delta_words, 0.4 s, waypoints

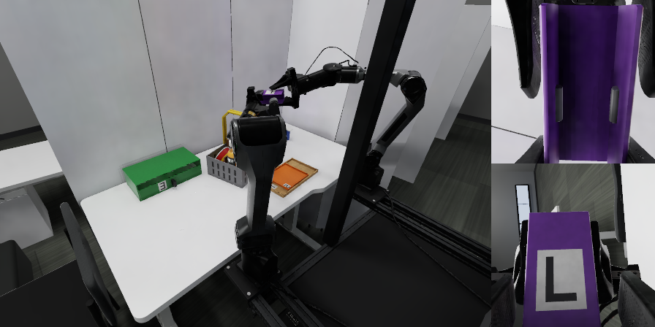R 102 269 846, -92 25 -30, 23 97 11, 55. L 55 277 842, 31 -18 93, 23 97 11, 36. Camera 662, 0 54 84, 100 0 0

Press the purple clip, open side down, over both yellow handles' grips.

R left 2 up 1 near 1 cw 1 open 1 L right 0 tipaway 0 close 36
